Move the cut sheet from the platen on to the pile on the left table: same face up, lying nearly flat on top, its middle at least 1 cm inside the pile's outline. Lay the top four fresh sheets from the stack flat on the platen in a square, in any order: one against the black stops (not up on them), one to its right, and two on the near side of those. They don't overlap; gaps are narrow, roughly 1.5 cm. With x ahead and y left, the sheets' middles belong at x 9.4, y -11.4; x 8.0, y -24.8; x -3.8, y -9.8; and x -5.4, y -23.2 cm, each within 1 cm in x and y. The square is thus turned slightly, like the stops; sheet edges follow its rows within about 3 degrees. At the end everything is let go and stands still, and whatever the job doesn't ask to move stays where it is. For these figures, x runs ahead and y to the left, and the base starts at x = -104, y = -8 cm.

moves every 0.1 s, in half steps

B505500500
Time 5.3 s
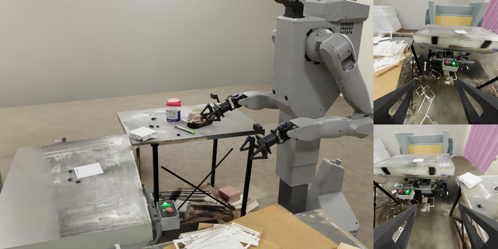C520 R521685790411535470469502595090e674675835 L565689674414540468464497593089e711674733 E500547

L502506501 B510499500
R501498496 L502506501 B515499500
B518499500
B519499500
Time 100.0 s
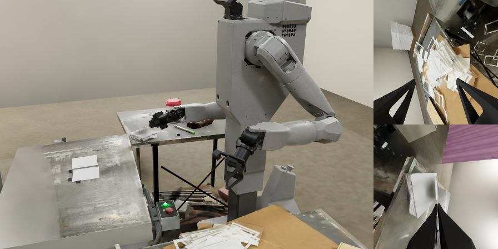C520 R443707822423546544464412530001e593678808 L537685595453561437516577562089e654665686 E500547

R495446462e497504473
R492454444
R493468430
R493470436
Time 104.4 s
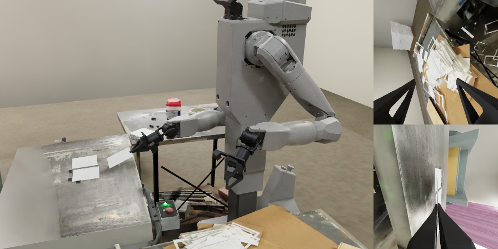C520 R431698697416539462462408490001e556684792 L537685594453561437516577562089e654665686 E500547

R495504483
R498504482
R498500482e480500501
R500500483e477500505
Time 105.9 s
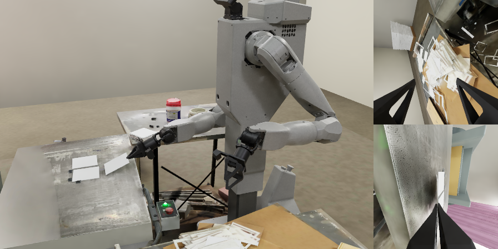C520 R429702690416541465460409490001e550684787 L537685594453561437516577562089e654665686 E500547

R480508478502504501500e465496485
R491512488e471498502
R493512495
R492508504500500500514
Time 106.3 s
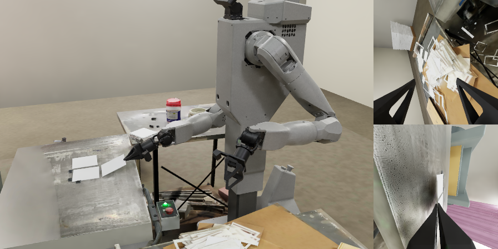C520 R426703686415540466461408490003e545683785 L537685594453561437516577562089e654665686 E500547

R497500503501500498509
R504504501502500488508e481498512
R508512503505500481500e473498511
R502512507507500475506
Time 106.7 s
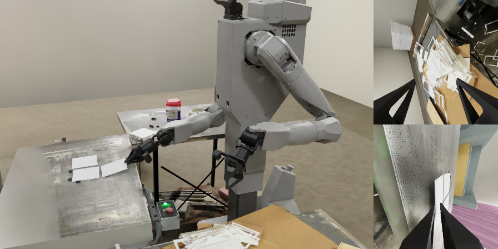C520 R427707687420551468450414487013e543683786 L537685594453561437516577562089e654665686 E500547

R503510503507500469505
R506510500506500470500
R504508501504500476500
R509504503501500485500
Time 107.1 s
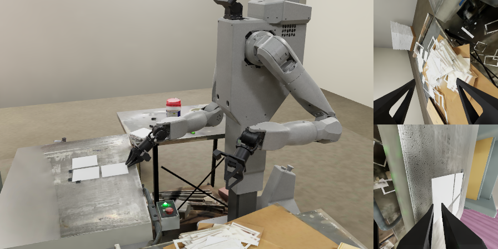C520 R429710688432567471435426484016e538682785 L537685594453561437516577562089e654665686 E500547

R517500506500500494500
R521486506
R523478506
R521462518
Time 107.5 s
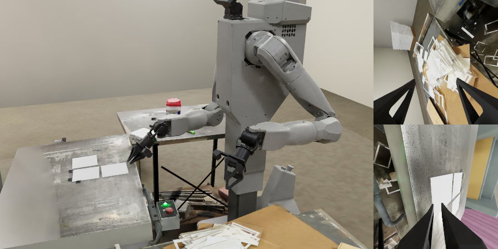C520 R432706688433568470433428485016e538682786 L537685594453561437516577562089e654665686 E500547

R517448530
R506462547503502497505
R501486558505504491505
R495500568503504491507
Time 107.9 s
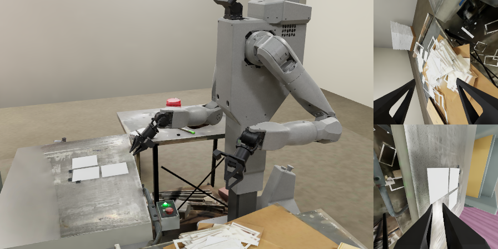C520 R433698696435571472430430485021e538682792 L537685594453561437516577562089e654665686 E500547

R494506576503502491505
R497512578506502489506e511504540
R499506574506502489505e510502538
R500506570504502489507
